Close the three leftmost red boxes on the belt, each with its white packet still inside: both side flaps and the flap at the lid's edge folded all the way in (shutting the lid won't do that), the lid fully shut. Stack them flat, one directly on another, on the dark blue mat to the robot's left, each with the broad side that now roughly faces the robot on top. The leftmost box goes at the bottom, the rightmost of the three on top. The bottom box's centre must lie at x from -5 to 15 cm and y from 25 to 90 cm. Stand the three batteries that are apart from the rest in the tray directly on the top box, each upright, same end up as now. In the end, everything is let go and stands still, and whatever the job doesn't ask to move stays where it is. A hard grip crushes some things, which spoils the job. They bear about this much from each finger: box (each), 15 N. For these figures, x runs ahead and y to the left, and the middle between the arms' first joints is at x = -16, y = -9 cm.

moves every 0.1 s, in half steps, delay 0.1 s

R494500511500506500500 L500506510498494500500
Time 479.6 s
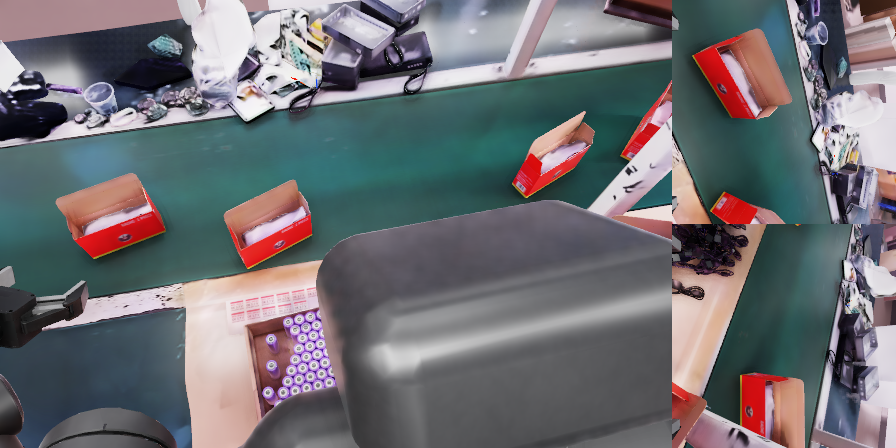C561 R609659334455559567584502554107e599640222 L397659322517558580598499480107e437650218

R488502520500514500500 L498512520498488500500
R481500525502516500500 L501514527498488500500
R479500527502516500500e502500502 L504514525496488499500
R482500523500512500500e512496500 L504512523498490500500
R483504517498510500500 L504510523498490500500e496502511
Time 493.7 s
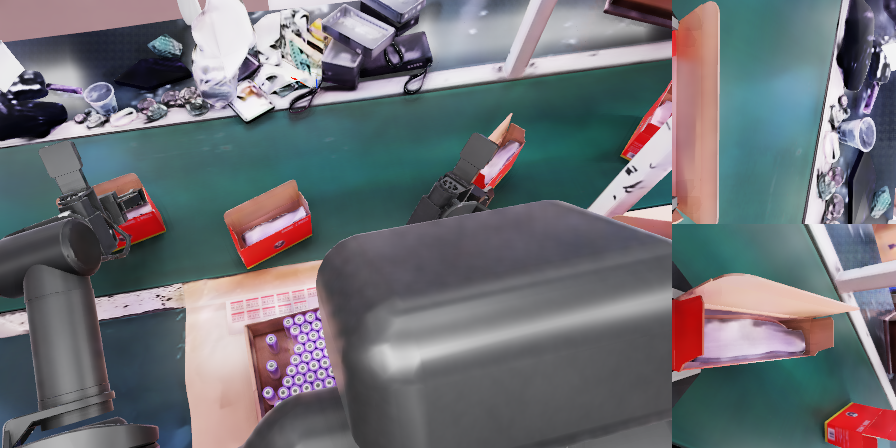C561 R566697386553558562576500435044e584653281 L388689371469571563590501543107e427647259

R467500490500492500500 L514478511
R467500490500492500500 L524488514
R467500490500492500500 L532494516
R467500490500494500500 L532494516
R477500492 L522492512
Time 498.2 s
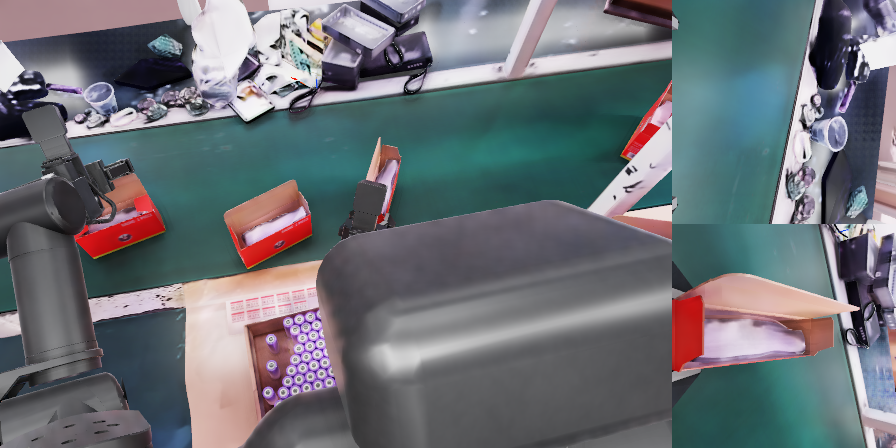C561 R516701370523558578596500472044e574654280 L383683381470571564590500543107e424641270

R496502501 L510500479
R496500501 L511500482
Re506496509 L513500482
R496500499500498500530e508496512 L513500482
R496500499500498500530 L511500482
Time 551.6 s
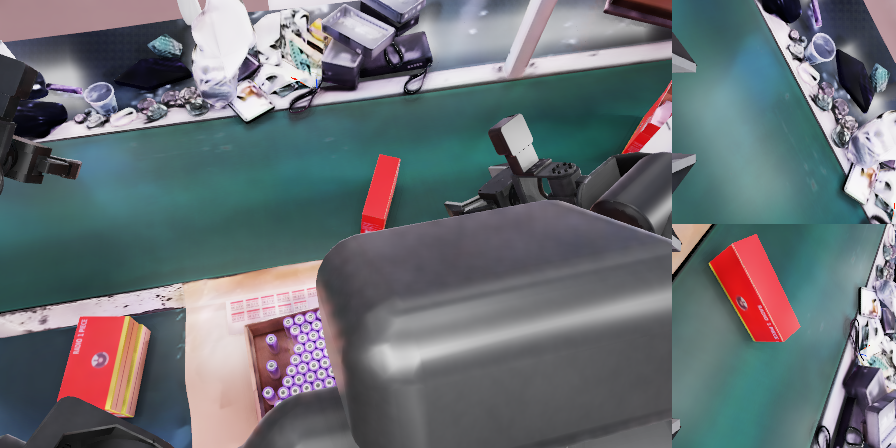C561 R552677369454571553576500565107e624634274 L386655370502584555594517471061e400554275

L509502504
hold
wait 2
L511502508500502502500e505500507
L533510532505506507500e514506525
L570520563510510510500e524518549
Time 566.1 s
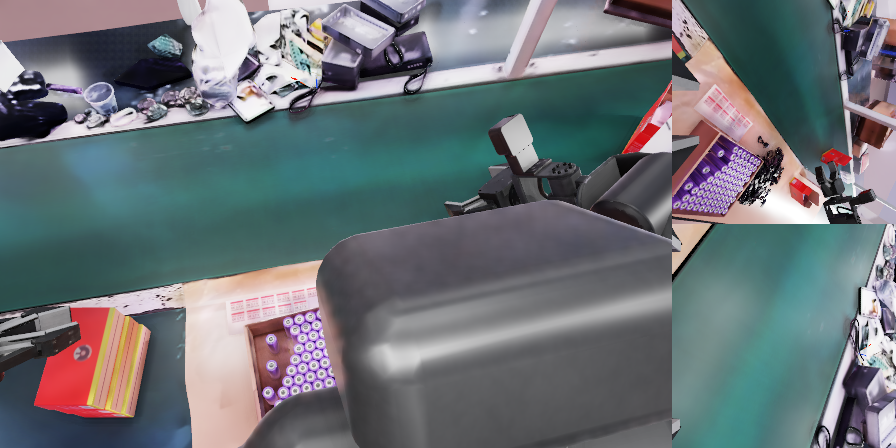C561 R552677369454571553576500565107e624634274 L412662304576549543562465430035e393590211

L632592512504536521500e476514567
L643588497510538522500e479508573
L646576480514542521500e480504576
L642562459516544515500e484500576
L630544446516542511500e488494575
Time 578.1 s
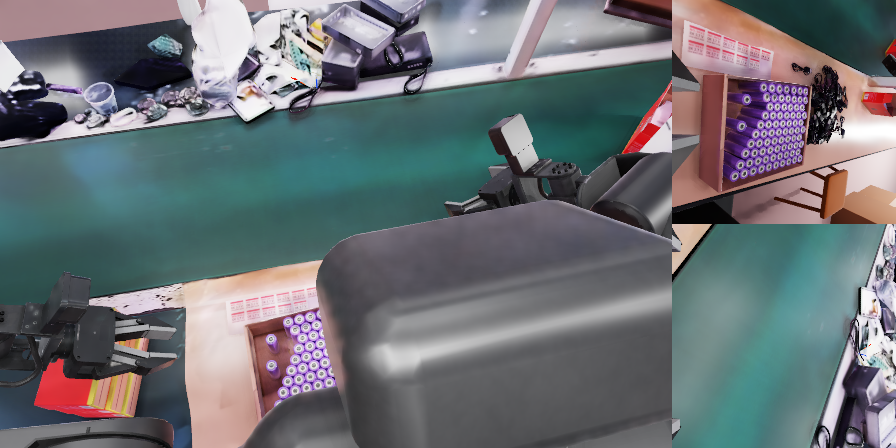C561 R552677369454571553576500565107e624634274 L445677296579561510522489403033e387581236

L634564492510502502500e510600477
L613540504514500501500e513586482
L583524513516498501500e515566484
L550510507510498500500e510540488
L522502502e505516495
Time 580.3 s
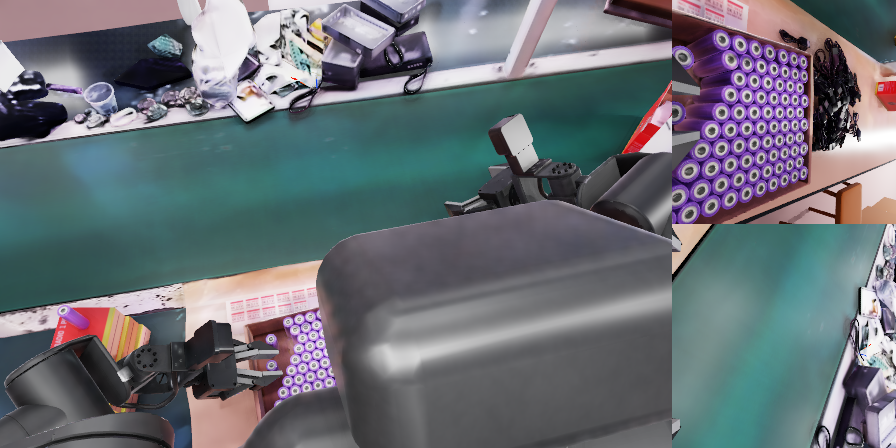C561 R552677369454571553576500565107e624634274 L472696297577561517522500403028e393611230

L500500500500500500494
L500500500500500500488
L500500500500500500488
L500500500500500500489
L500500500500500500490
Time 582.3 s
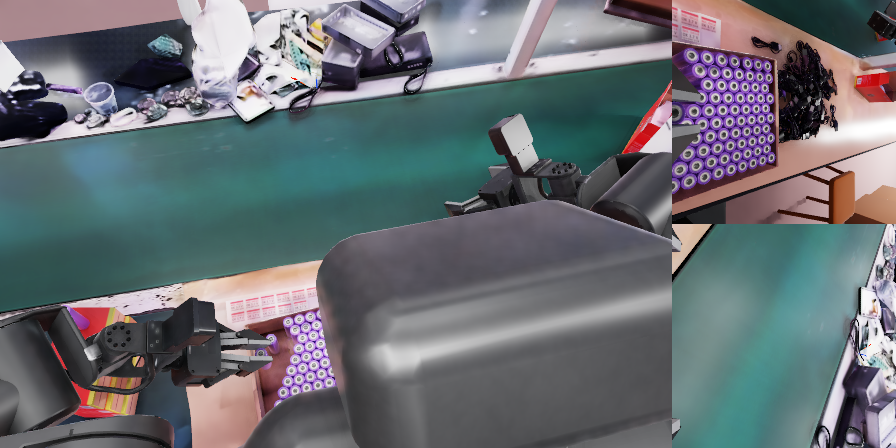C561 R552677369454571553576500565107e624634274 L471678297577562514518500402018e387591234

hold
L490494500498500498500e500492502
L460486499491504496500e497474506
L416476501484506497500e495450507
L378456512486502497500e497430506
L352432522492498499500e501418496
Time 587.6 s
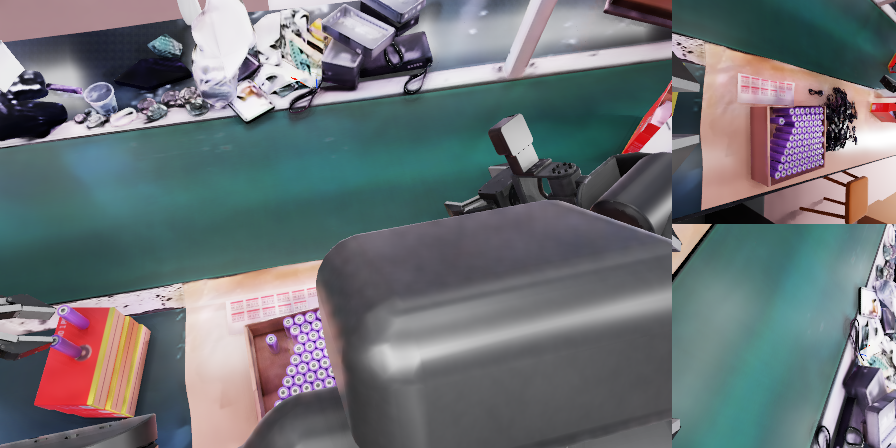C561 R552677369454571553576500565107e624634274 L404651298573567515521499402033e388568229

L512468502501498506500
L512468502501498506500
L508480501
L504492501
hold
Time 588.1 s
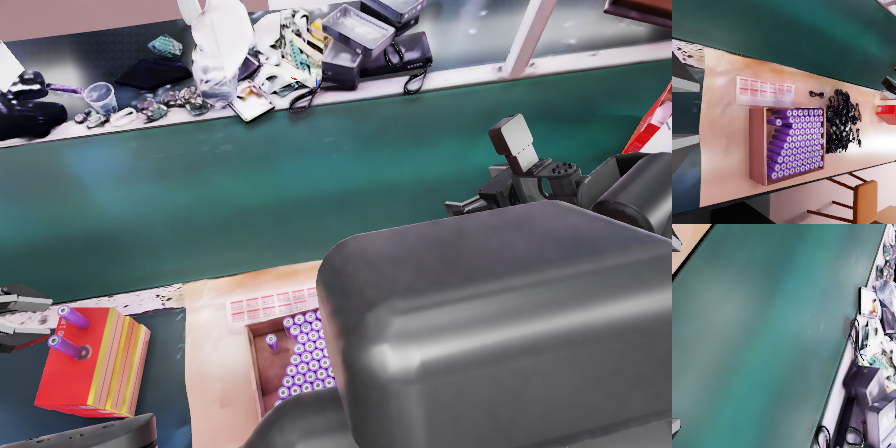C561 R552677369454571553576500565107e624634274 L406644299569571516522500402033e391560228

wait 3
L510508502498500500500e498506502
L531536506494500497500e493522507
L563570511491500494500e485546516
L596596511489502492500e480568521
L622610510489504492500e481584525
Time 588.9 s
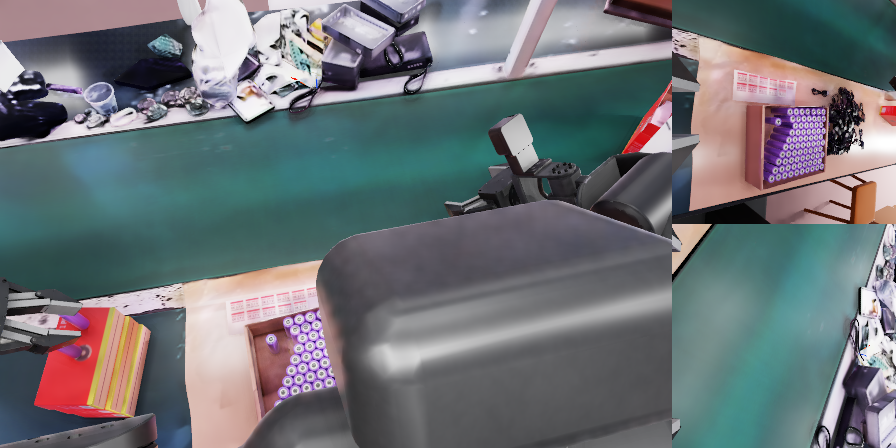C561 R552677369454571553576500565107e624634274 L414655301570571513523495403033e389566229

L641612509491504494500e485596526
L651604507496504497500e492602523
L653588509502504498500e500604522
L646568514506504499500e506600521
L631546520510502502500e513592519
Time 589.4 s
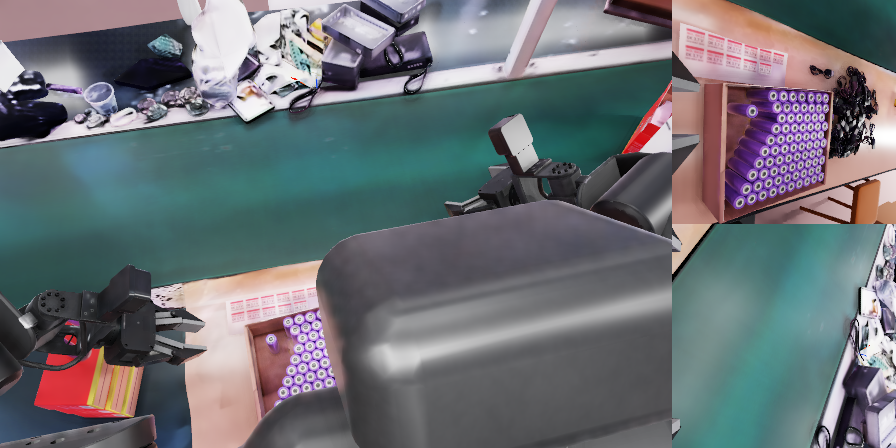C561 R552677369454571553576500565107e624634274 L452683304570571510521493403033e387591235

L609530518512500502500e517580509
L581516513510498500500e515560505
L550508507506498499500e509536504
L522502504e504516503
L506500501
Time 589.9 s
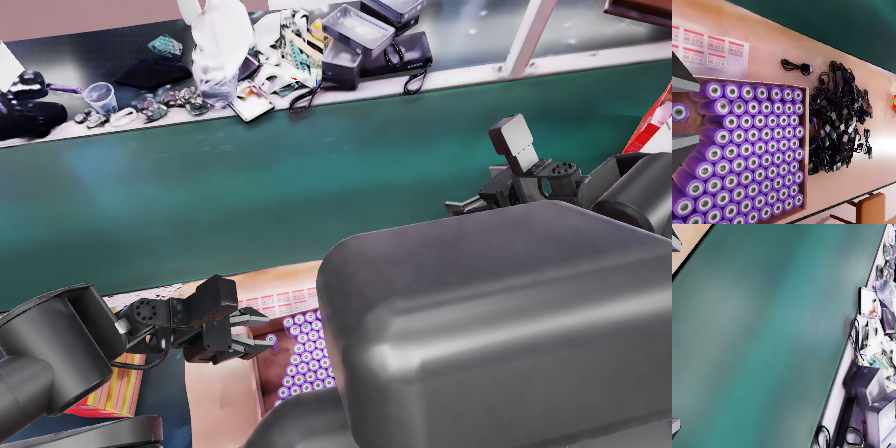C561 R552677369454571553576500565107e624634274 L469688307569571516523500403033e389605237

hold
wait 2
L506508503500500500494
L509518504500500500494
L512522502500500500495
L510524502
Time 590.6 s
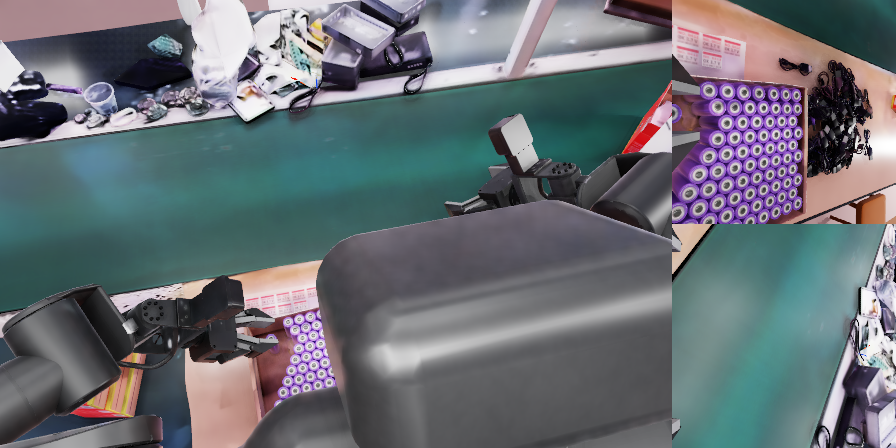C561 R552677369454571553576500565107e624634274 L471690308569571516522501403028e390608238

L506520501
L500520500
L498518498
L500518498
L500518498
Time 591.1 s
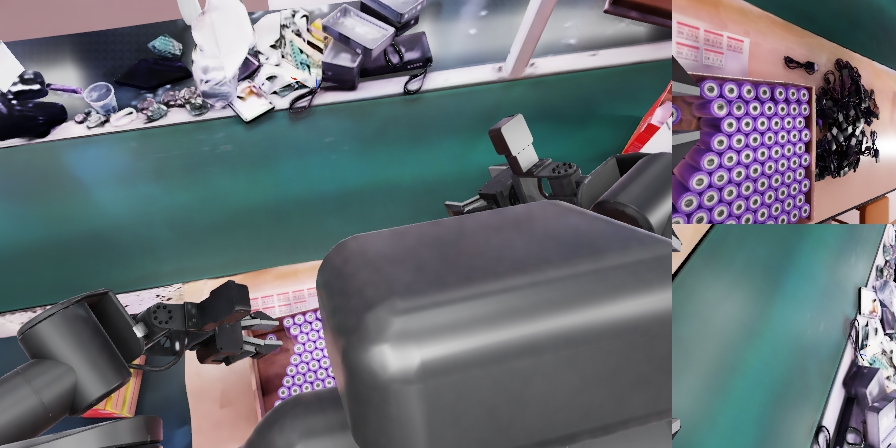C561 R552677369454571553576500565107e624634274 L471694308569571516522501403027e392611238

L500518498
L499512496
L501506496
L500504498498500500494
L498502498498500500494
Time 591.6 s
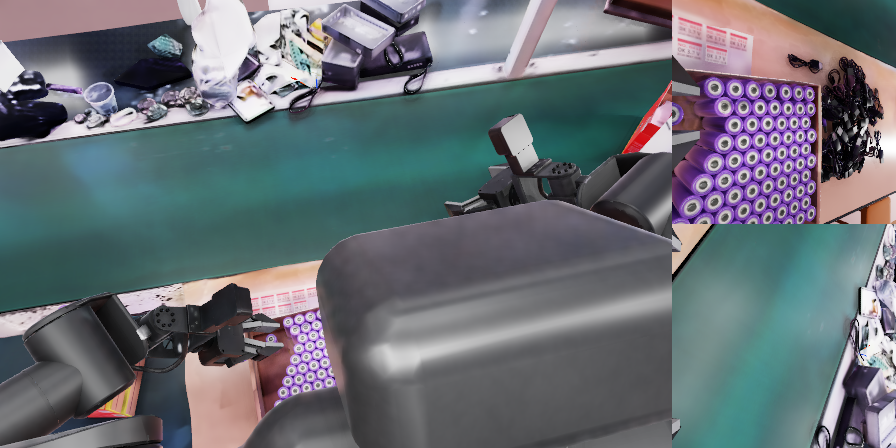C561 R552677369454571553576500565107e624634274 L472696308569571516522500403026e392613238

L498502498498500500488
L498502500500500500488
L498502500500500500489
L498502500500500500490
L500502500500500500494
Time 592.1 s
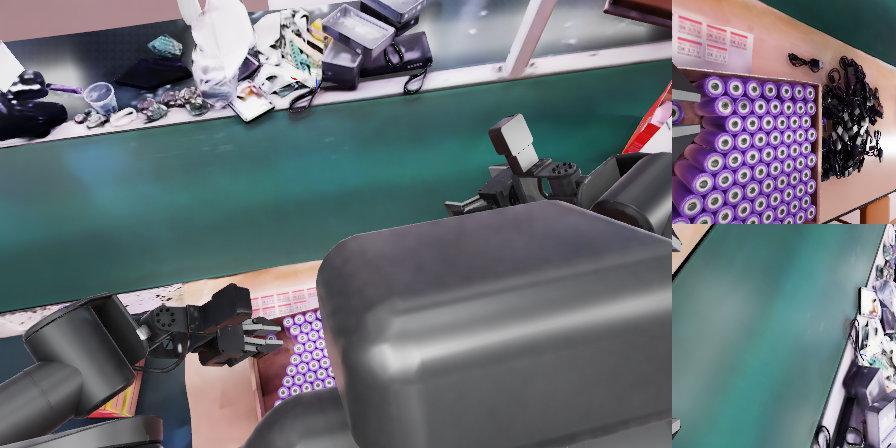C561 R552677369454571553576500565107e624634274 L472696308569571516522500403018e392613238

L500502500500500500494
L500490500500500500494
L500480500500500500504
L500456500
L502438502
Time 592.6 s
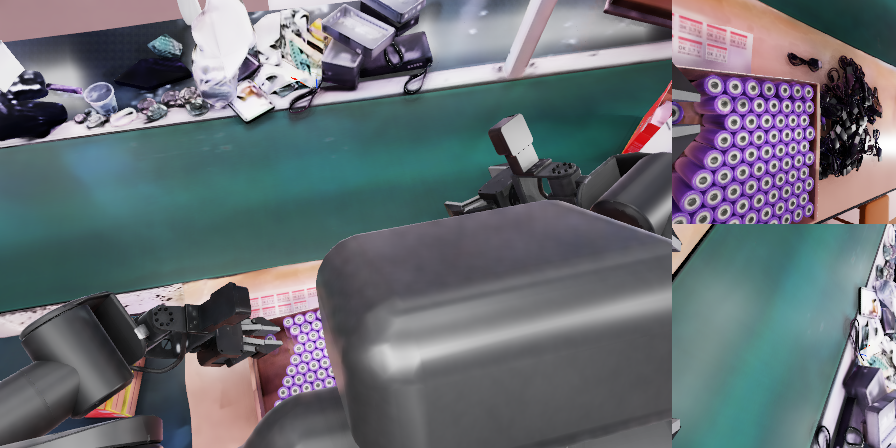C561 R552677369454571553576500565107e624634274 L471693307569571515523499403018e391610238

L501428504
L501428504
L498448502502504500500
L496468501502506500500
L496478499500506500500
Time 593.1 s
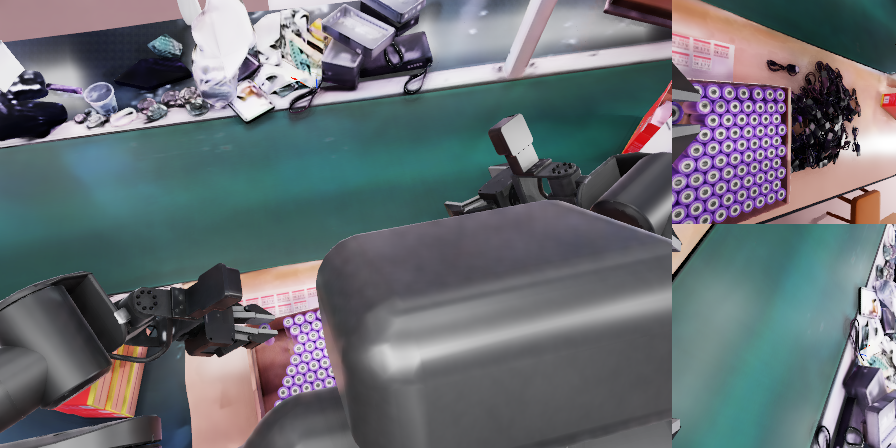C561 R552677369454571553576500565107e624634274 L471680308569571515521499402018e388601237

L496478501502508498500
L498484502
L497494504
hold
hold
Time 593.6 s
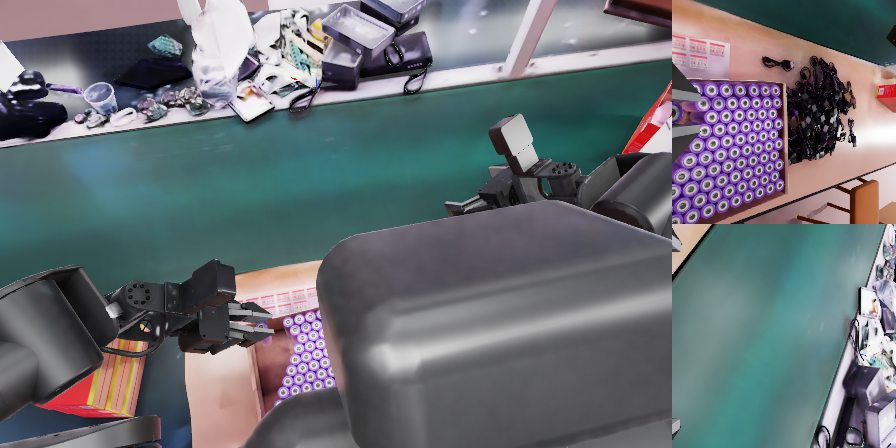C561 R552677369454571553576500565107e624634274 L470677307570570512518500402018e388599237

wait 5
L495498495498500500500e498492500
L479494484494502499500e495474495
L455488469489502496500e492450488
L430480463487500496500e491426484
L409468463487498496500e493410481
L397452465487496496500e501396482
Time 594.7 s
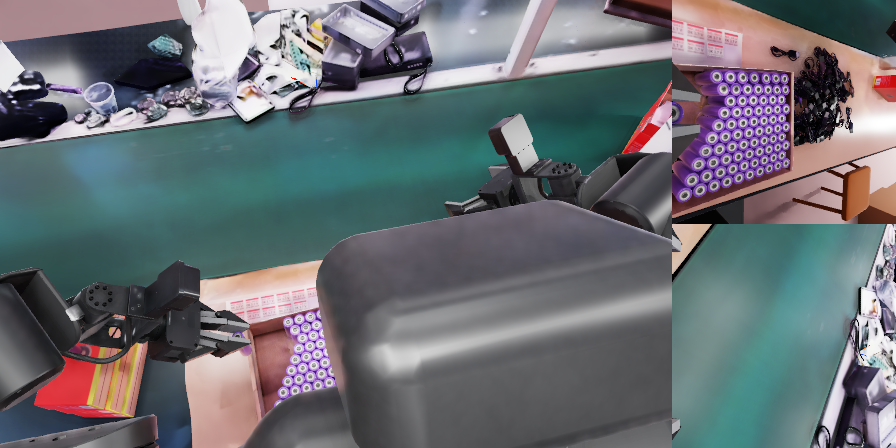C561 R552677369454571553576500565107e624634274 L458671300574568506516491402018e387584235

L388438469491496496500e509388485
L385424475496494497500e517388485
L389416482502494500500e525394486
L399414486506494503500e528404489
L416420491507494505500e530418491
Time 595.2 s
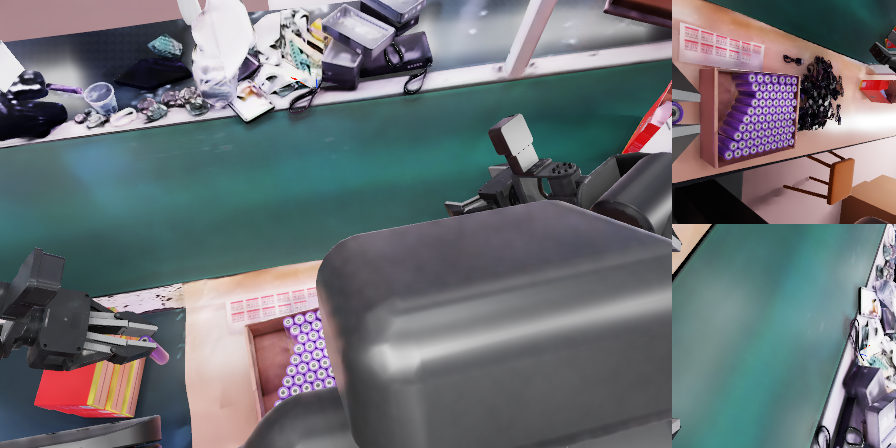C561 R552677369454571553576500565107e624634274 L433653295576565507518489402018e390561231

L438438493505496505500e525440494
L462462497e516466499
L484486499e506486499
L496500497
hold
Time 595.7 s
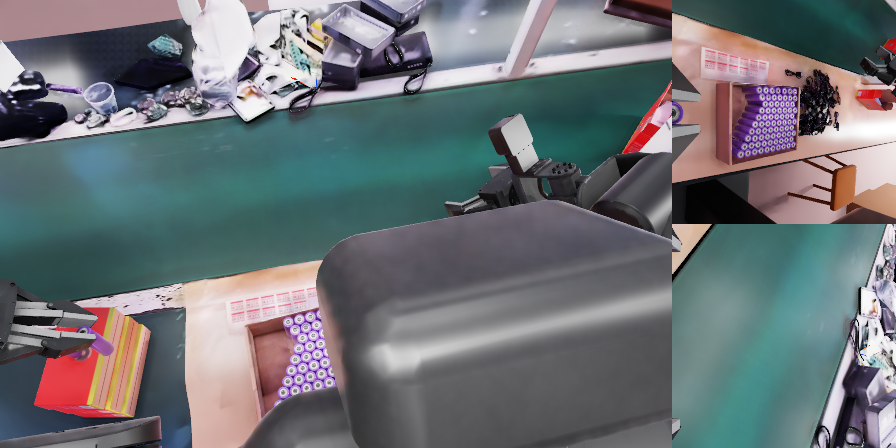C561 R552677369454571553576500565107e624634274 L422641294574567510520493402018e394550230

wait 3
L488506500502500502500e496506497
L458526498506498503500e487530494
L426552493509498504500e477560492
L412574480509500506500e473580491
L416584470505502507500e475584493
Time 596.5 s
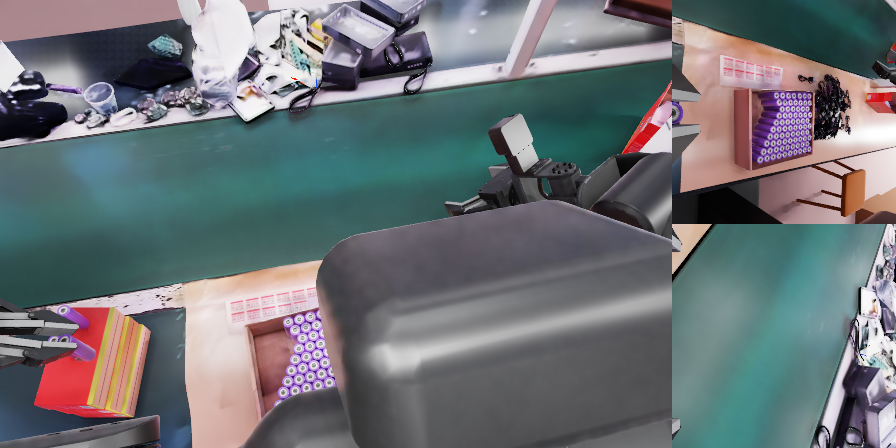C561 R552677369454571553576500565107e624634274 L410650292572568513520499402018e391558229

L433578467501504506500e482574499
L459554478e489550502
L483522493e496520501
L496506499
hold
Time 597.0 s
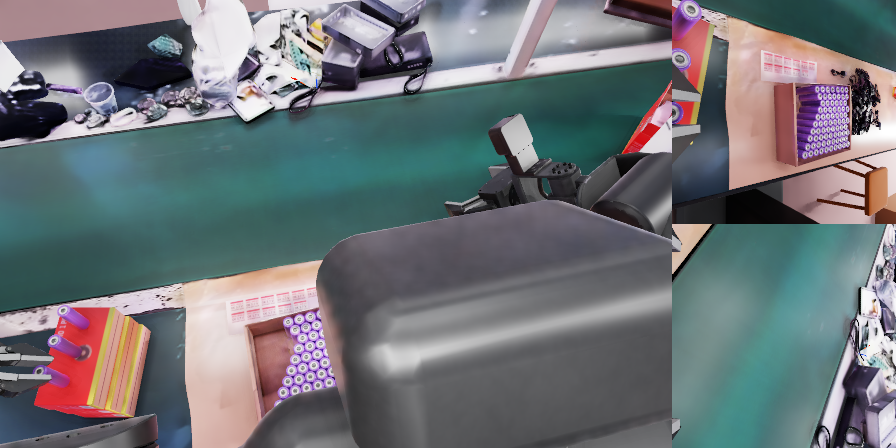C561 R552677369454571553576500565107e624634274 L400661287570570513518500402018e388570229

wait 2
L502510500
L502520500
L502518500
L500512500
L498506500
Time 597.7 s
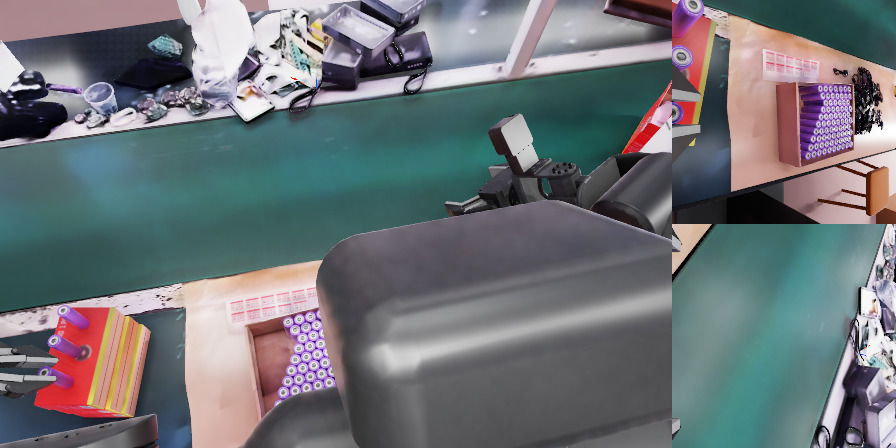C561 R552677369454571553576500565107e624634274 L401664287570570512518500402018e388572229

hold
L500504500500500502517
L500504500500500502517
L502500500500500500512
hold
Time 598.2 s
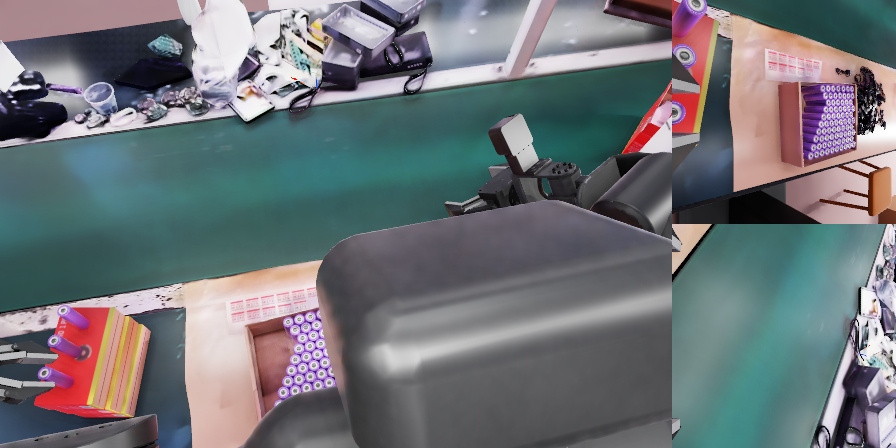C561 R552677369454571553576500565107e624634274 L400665287569571512518500402032e388572229

hold
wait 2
L500488500
L500476500
L498464500
L498458500
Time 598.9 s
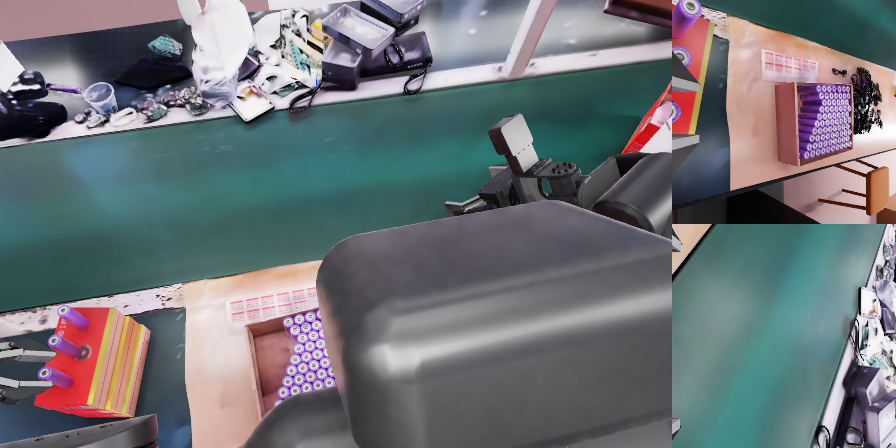C561 R552677369454571553576500565107e624634274 L401662287570571512518500402033e388570229

L488450500500500500537
L478444496500500500537
L472444497502500502540
L470444497502500502540
L482466499500500502534
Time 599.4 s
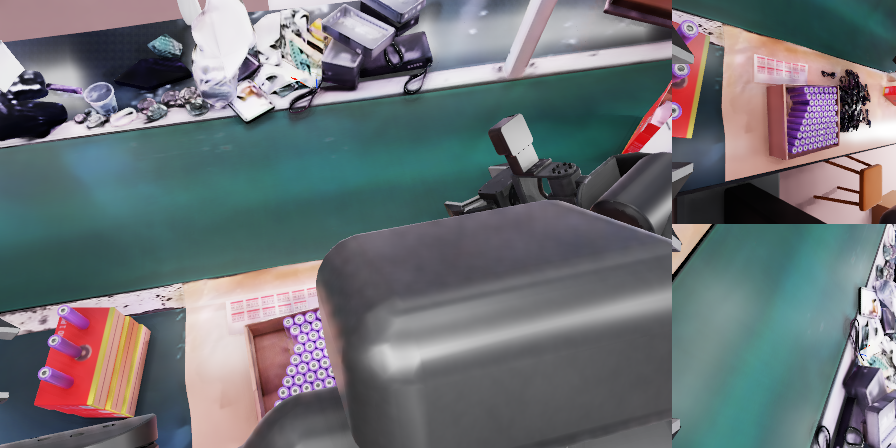C561 R552677369454571553576500565107e624634274 L397647286570570512517500402086e390562227

L492488501500500502520
L500498500500500500507
hold
hold
hold
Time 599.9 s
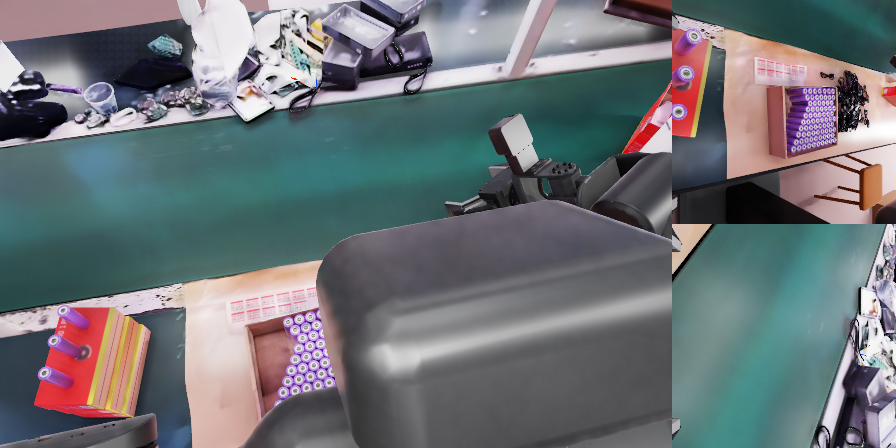C561 R552677369454571553576500565107e624634274 L396646286570571512517500402107e391561227

hold
hold
hold
hold
hold
